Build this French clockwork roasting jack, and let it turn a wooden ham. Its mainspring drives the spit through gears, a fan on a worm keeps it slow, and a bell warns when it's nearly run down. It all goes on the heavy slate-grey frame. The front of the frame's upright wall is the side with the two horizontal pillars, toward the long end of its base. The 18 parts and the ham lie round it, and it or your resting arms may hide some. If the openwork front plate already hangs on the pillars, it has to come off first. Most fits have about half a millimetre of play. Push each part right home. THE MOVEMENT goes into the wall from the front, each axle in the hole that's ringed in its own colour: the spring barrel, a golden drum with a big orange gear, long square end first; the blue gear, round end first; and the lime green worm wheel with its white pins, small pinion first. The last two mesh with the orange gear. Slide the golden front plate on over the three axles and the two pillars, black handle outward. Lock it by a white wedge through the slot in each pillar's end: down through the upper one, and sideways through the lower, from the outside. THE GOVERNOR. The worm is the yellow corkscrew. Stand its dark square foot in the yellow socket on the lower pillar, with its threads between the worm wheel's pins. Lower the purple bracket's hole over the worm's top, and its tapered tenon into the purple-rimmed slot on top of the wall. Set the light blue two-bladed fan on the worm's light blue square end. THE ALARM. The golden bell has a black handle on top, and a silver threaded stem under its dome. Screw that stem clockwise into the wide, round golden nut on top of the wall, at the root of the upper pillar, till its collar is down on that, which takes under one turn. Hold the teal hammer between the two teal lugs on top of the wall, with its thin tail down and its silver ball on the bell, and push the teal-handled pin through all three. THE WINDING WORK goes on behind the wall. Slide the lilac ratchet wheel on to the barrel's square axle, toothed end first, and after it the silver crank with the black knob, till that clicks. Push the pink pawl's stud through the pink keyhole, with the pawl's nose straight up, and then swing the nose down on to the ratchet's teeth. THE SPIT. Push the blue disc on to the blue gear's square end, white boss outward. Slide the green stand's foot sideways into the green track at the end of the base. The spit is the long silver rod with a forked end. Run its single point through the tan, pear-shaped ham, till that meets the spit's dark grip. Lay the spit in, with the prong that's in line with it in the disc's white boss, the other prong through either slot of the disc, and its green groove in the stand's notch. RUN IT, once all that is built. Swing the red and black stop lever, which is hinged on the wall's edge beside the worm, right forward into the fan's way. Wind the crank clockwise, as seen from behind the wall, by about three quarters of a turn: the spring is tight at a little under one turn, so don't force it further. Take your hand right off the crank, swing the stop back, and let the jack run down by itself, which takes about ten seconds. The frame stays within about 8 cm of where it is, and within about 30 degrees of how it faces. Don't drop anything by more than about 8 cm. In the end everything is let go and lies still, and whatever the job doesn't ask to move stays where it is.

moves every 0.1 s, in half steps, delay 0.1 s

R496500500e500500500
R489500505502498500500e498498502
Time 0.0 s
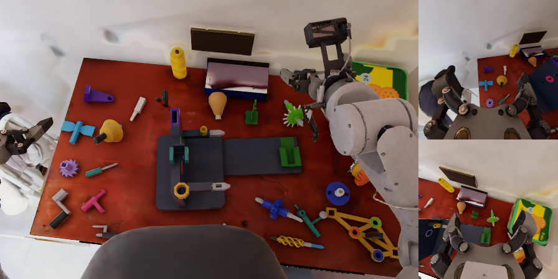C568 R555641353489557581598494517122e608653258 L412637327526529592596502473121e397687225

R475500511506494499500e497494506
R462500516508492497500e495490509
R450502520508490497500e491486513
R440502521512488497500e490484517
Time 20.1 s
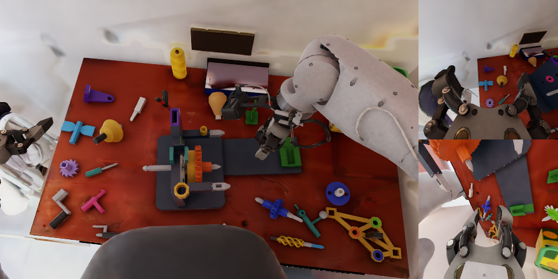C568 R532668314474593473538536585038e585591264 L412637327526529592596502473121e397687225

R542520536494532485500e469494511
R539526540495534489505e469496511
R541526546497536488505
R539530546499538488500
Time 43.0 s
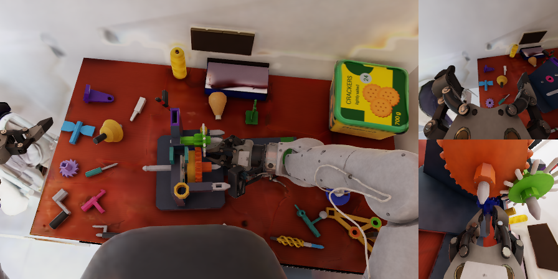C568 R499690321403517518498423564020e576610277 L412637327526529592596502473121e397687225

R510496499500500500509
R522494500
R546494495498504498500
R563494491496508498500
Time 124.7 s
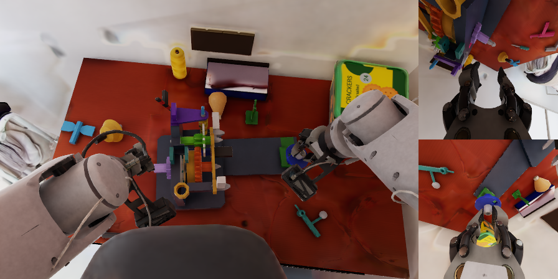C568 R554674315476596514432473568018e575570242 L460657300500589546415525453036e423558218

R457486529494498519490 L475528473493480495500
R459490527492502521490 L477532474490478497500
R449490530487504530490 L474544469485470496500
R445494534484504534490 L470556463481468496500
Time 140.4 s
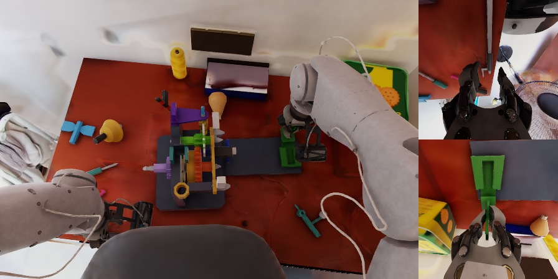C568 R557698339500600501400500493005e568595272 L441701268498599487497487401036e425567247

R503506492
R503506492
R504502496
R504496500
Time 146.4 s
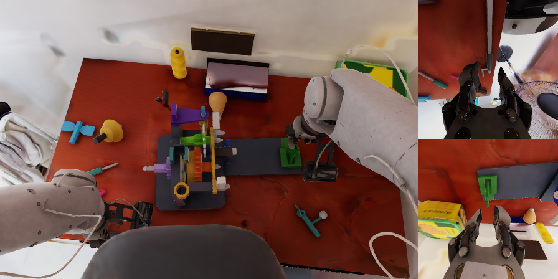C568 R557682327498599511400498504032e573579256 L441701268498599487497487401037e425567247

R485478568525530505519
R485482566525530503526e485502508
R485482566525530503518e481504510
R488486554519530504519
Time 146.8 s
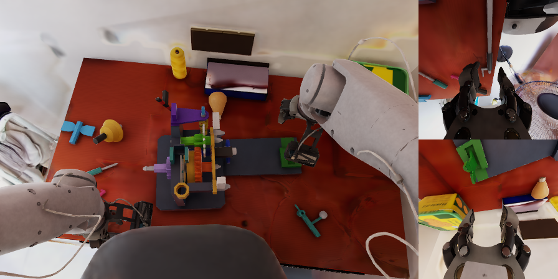C568 R555677341500596529404492527065e572579257 L441701268498599487497487401037e425567247

R490490539515532508511
R492496521508548515506
R496500504503562524500
R496502500501576530500
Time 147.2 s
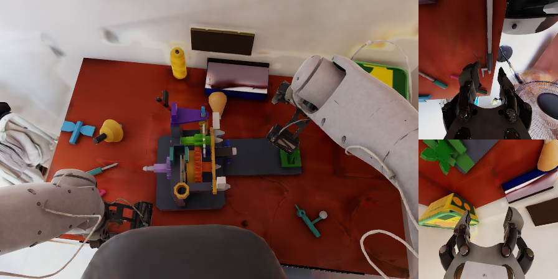C568 R554675348503593537418481554079e572580259 L441701268498599487497487401037e425567247

R498504498502588534500e488498501
R498504498502590534500e470490499
R506500501501596532500
R506498501502600534500
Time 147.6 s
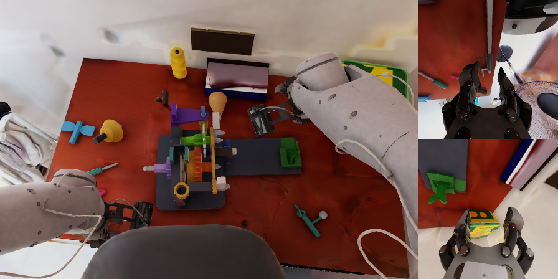C568 R553676347502593536478465591079e570580259 L441701268498599487497487401037e425567247

R504498502502604536500
R504498500502604536500
R504498500502602536500
R504498500502596534500
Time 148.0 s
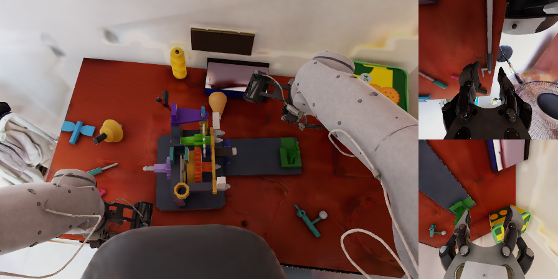C568 R553676348504594535545467583079e567579259 L441701268498599487497487401037e425567247

R502498500502592534500
R498500500501580530500
R496502500501568528500
R475508507503548526500
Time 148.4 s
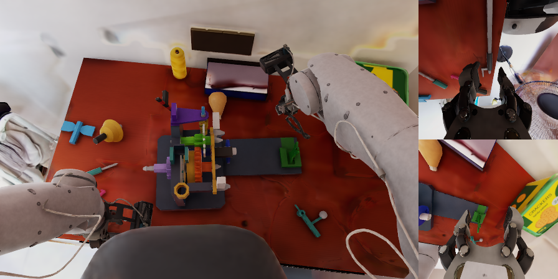C568 R554675348504594534591482537079e568579259 L441701268498599487497487401037e425567247

R455514515507532523500
R438520519506518521500
R430522518504510520500
R428522520506508519500
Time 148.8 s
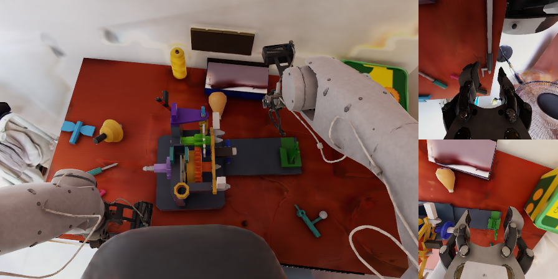C568 R545678351497593537599497516079e569582261 L441701268498599487497487401037e425567247

R449516514505504513500
R449518512501502512500
R439520517504502516500
R428522520504500518500
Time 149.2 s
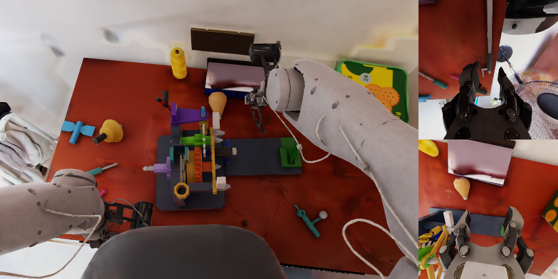C568 R533681354488590541599507512079e569585265 L441701268498599487497487401037e425567247

R449518512501500512500
R449518514503498512500
R443520516503496512500
R441524512501494512500
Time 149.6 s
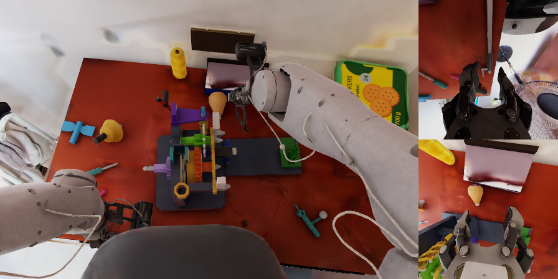C568 R523684357480588543598516513079e567590269 L441701268498599487497487401037e425567247

R451520511503496510500
R471512507501498506500
R480516502
R484522504
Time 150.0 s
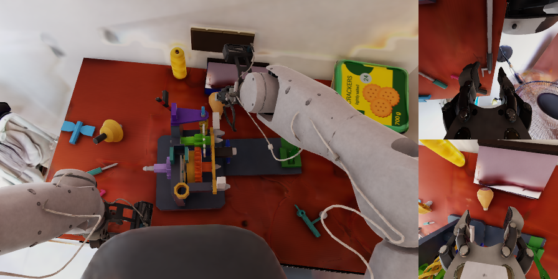C568 R515687359474586544597521515079e565594272 L441701268498599487497487401037e425567247

R484524500500500502500
R486520500
R488516499498502502500
R490516499
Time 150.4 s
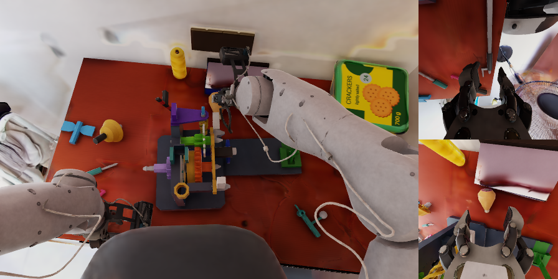C568 R513691360474586544596522515079e564596274 L441701268498599487497487401037e425567247

R490514501
R490516501
R492512501
R496506500e506508503
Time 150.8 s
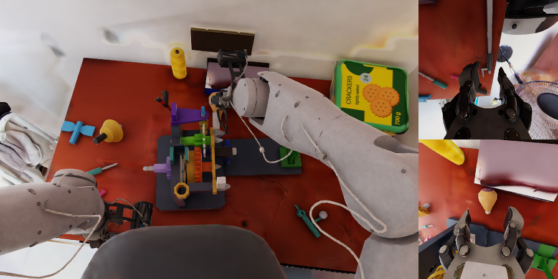C568 R512693360474586544596522515079e563598275 L441701268498599487497487401037e425567247

Re508506503
hold
hold
hold
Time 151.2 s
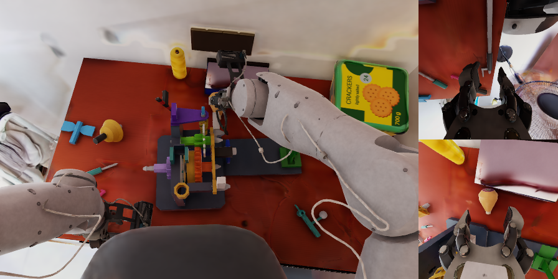C568 R511694360473586544596522515079e564599275 L441701268498599487497487401037e425567248

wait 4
R495514509 L500520496
R490526515 L499540494
R491524509 L499532490
R489524507 L499522492500500500495
R489526513 L500518498502500500495
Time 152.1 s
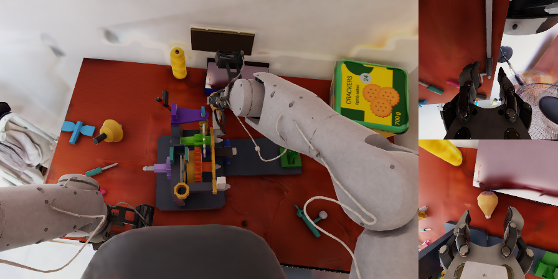C568 R510698362474586544596522514079e562603277 L441706268498599488497488401036e425570252

R489528511 L499518494
R491524509 L498516496
R495516507 L498510498
R496512504500500502493 L500504498500500500468
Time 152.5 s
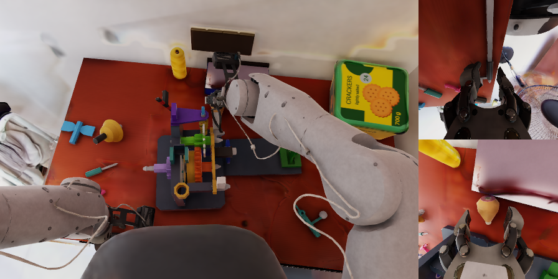C568 R508702364473586544596523514079e560607279 L441709267498599488497488401032e426572255

R496512504500500502493 L500502500500500500468
R494514505500500500495 L500502498500500500481
R495512507 L500504498500500500488
R494512505 L500504498500500500488
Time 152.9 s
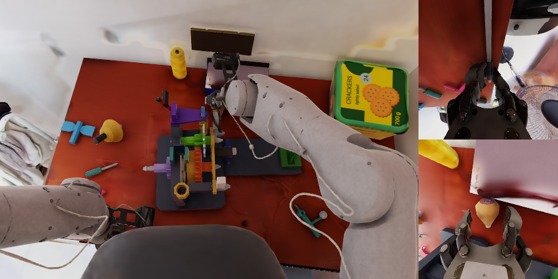C568 R508704366473586544596523514073e559609280 L441710268498599488498488401013e426572255

R496508502 L500504498500500500488
R498506500500498500460
R498504500500498500460
R500504500500500500460
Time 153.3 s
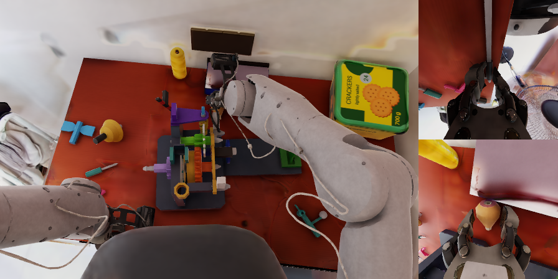C568 R507705366473586544596524514057e558611280 L441710268498599488498488401013e426572255

R500502500500500500460
R500502500500498498460
R500502498500498498460
hold
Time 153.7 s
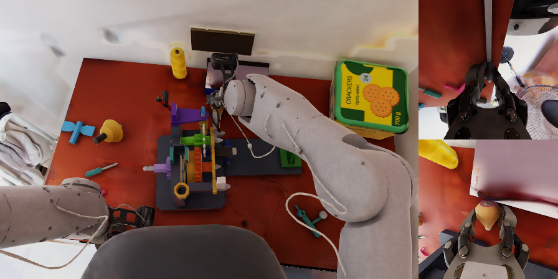C568 R507705366473586544596523514052e558611280 L441710268498599488498488401013e425572255

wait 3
R502484498 L500484498
R506468497 L500466498
R518462496500498504490 L503444510504502498490
R530466497501496510490 L504432520510506497490
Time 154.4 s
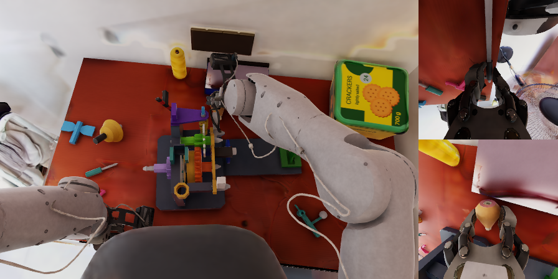C568 R507703365472586542596523516052e559609280 L441705267498599488497488401013e425569251

R528478495499496508490 L504444520510506497490
R533476484502492504490 L507446525513508495490e470478443
R531470472506484501490 L509440531517512494490e461482438
R537464468508484501490 L514432537519514492490
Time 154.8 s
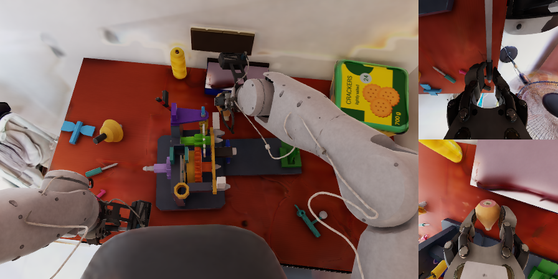C568 R513698360466585540593526524052e567603276 L442692272501600497490497401013e421563238

R526472483506490501490 L511456525513508495490
R527452467510484499490 L512440533517510494490
R532430444516474496490 L515414545525518491490
R539412431516468498490 L521396560533520488490e441504416
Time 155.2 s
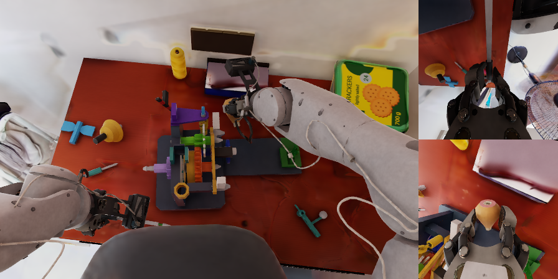C568 R518693353462583541590524536052e574596271 L444682277505600507483508402013e415561227

R539412429512468501490 L523398560533520486490e438514430
R537414430508468501490 L528406557531520489490
R536414426506468503490e574468420 L530414557531520491490
R530424438507472505490e567482430 L529436549529516493490
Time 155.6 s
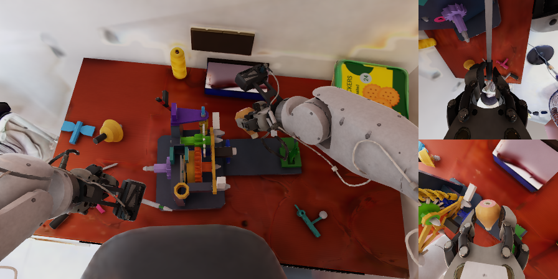C568 R526676335452581534576520562052e586584256 L449662291516594529469533411013e405563214

R523436449505478508490 L528452539525512493490
R519442452503480506490 L528460533522512496490
R511462475502488504490 L516476520512508497490e482510502
R511462473502488504490 L519480522514508498490e483510506
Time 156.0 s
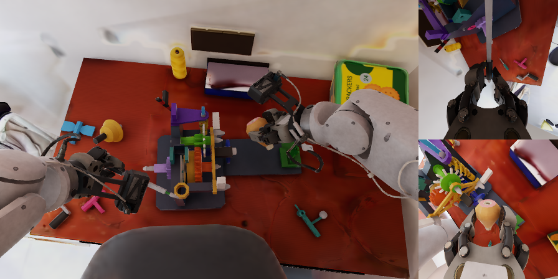C568 R530667326445579528567521571052e595582246 L453655297522589540464546419013e402564212

R515456456500482504490 L525478529520510498490
R519444452502478504490 L534476533522512498490
R511460475502488504490 L520488518512508499490
R498468496502494504490 L529490525518510498490
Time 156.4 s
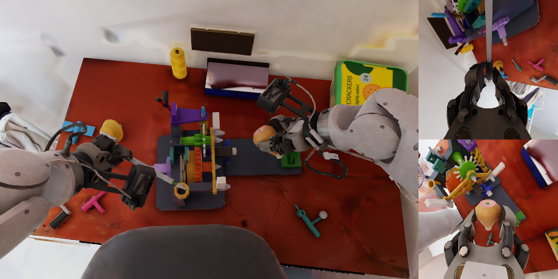C568 R532660318441578520557523579052e599582239 L458651303526583550460556428013e400566214

R490470499502494502490 L545484541528512497490
R490474503 L533492525518510498490
R494484503 L531494525518510500490e495506527
R498492502 L545486539528514497490
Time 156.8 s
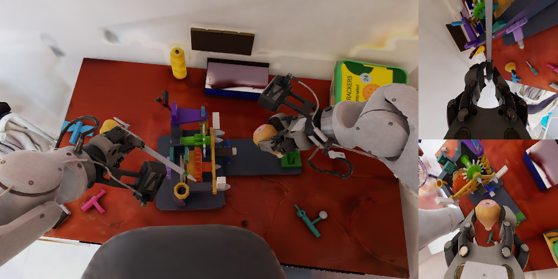C568 R532656317440577518554523581052e600581238 L464648310531573560456567440013e400566217

R498492504 L535492526520510498490
R498492504 L533494527518510498490
R498492502 L545486539528514499490
R498494502 L531494527520508500490
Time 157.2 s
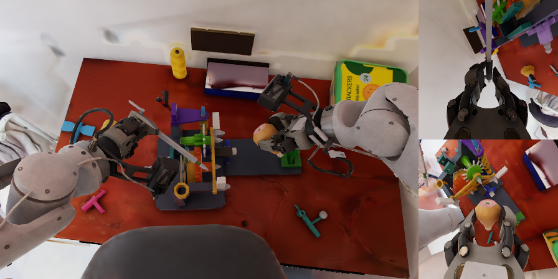C568 R532655317440577519554523581052e600581238 L472645318538561570454578458013e401566224

L533496527518508500490
L545484541528514497490
L531494529518510498490e506510540
L531496529518508500490e507512544
